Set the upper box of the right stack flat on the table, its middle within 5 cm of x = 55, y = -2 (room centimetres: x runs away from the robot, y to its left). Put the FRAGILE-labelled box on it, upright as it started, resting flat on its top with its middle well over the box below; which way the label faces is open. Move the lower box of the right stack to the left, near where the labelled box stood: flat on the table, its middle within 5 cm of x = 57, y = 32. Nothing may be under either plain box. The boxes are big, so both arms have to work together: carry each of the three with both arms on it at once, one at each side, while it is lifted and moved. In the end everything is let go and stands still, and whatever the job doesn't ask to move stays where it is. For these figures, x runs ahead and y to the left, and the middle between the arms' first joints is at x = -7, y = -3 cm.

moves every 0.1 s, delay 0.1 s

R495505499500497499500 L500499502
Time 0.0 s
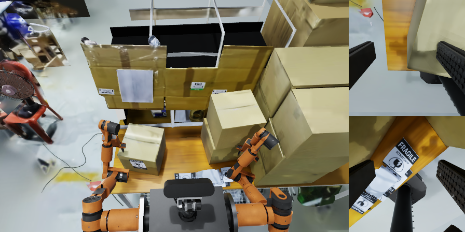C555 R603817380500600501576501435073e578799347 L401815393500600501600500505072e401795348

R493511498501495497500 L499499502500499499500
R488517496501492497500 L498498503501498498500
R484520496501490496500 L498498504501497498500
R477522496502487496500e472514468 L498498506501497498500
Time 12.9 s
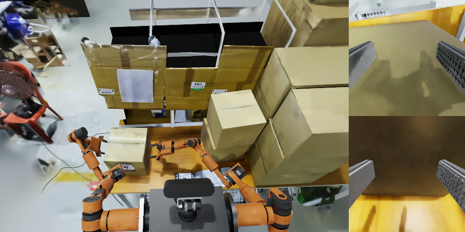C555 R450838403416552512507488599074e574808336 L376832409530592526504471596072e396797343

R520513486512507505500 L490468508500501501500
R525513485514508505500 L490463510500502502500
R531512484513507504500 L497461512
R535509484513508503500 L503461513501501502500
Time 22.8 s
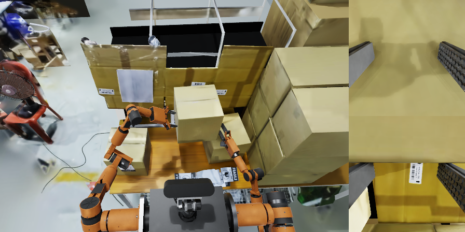C555 R558780418467500594502400501073e610825280 L493769422567570525489475596075e406771365

R454503497501498499500 L460503498499499505500
R460507496 L466507498499498506500e491501498
R465511496 L470511498499498507500e497503498
R473516496500501500500 L478516498498499508500
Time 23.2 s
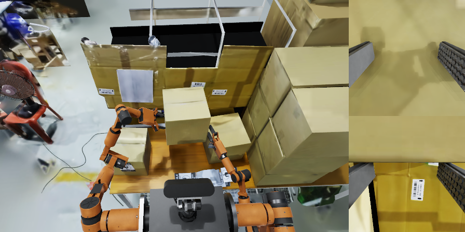C555 R543783417466500594502400500073e596825277 L477773421559577526490475596075e401771364

R477520496500503500500e472496479 L482520499499498509500
R484527496500503500500 L489525499499498509500
R487533495500503499500 L492531499499499509500e511512495
R491539495500503499500 L496538498499499509500e516519492
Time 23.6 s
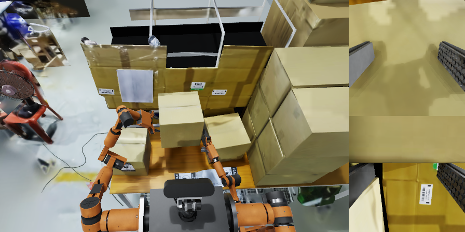C555 R536794415470500595502400501073e588824269 L470784421546585525492475597075e400773363

R494542496500503499500 L499542498499498509500
R497547497500504499500 L501546499499498509500
R499549498500504499500 L503548500499498509500
R500550500500504499500 L504548500499497509500e519521488
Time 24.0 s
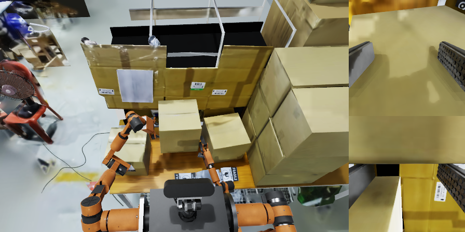C555 R535814414476500597503400501073e585822262 L469803421532591525494476597074e405781360

R501549502500505499500 L505547501499497509500e523521488
R502544502500505499500 L506543502499497508500
R501541503500505499500 L507540503499498507500
R501536504500504499500 L506536502500498505500
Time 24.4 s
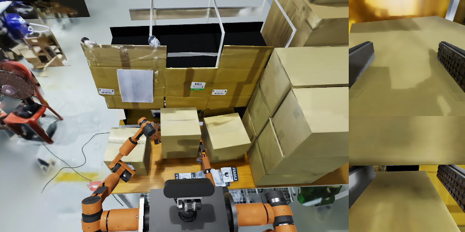C555 R537834415484501599503400501073e581821262 L470822422518595524494476597074e411787356

R500533503500503499500 L505533502500498504500
R500527502 L505527501499498503500e510510492
R499523502501501499500 L504524501e509510491
R499521501e493500508 L505521499
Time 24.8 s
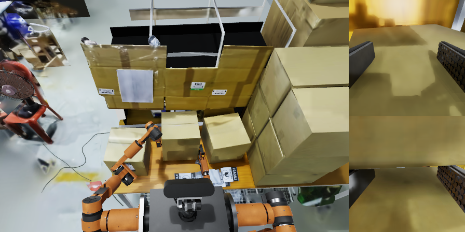C555 R538846416487499599502400499073e577821266 L470835423512596524494476597074e414791353

R498518501e493499506 L504518499500499500500
R498512500 L503512500
R498509500500501500500 L503509500
R504505500 L497504499
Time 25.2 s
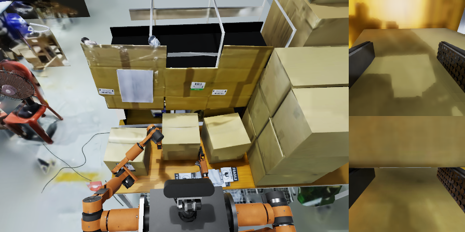C555 R538851416488499599502400499073e577821267 L470840423511596524495476597074e414794352

R510501500e515504499 L490501499
R514500500e518504499 L487500499
R515500500 L485500499
R509500500 L491500500
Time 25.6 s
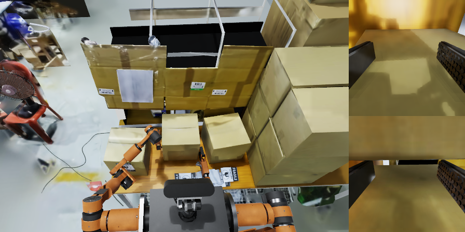C555 R541850417487499599502400499073e580822268 L468840422514596525493476597073e411795351

R503501500 L497500500
hold
hold
R501498496 L499493500
R501497491 L497486499499501500500
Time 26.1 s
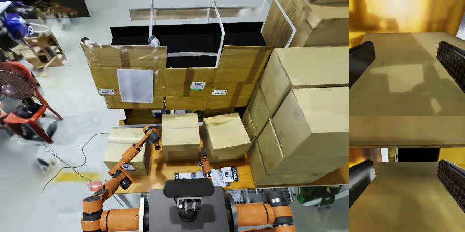C555 R542850416487499599501400499073e581822266 L466839422513596524493477597073e410794351

R501497486 L496478498498502500500
R502496482 L495470500499502501500
R500495478 L493463500499503501500
R497494475500499500500 L493458500499503500500
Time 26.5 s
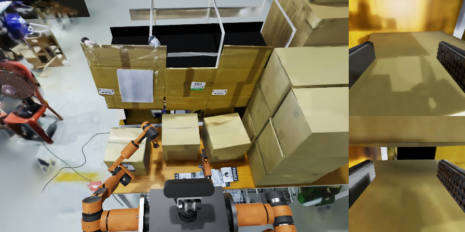C555 R543848408487499599502400499073e582820258 L464825421514597521497479598073e409787356

R491494473499498500500 L491453503500502500500
R486494472 L489450504500503500500
R481496478499498500500 L484454505501503500500e501477514
R478497484499497500500 L481459507e498481510
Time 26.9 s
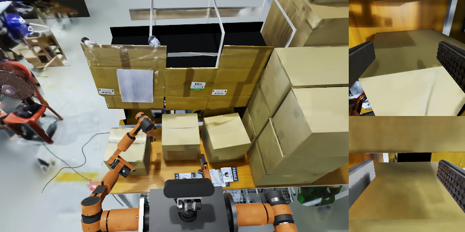C555 R538847398485501599502400501073e581818251 L459807422514597521501479598073e408779361

R476497489499497500500 L473468507502501500500
R474497492499497501500 L467473507503502500500
R469498494500496501500 L456481507503502501500
R466499496500495500500 L449485507503502501500
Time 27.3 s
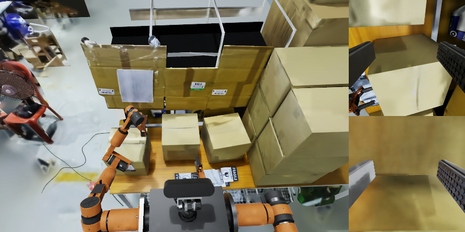C555 R525845394479501598503400502073e578816249 L443796425515596524504475597073e399773363

R464499496499494500500 L442489506503502501500
R463498497500493501500 L439492506502503501500
R462498497500493501500 L438496505502502500500e466502489
R462498498501493501500 L439499504502502500500e468504487
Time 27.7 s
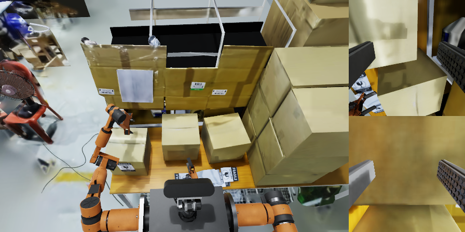C555 R512844392471501596503400502073e577817252 L420792426515595527509471595073e385772360

R461497498501492501500 L439503502502502501500
R462497499501491501500 L439505501502502500500
R462496500501491501500 L439509500502502499500
R462497501502491500500 L440511500503502499500
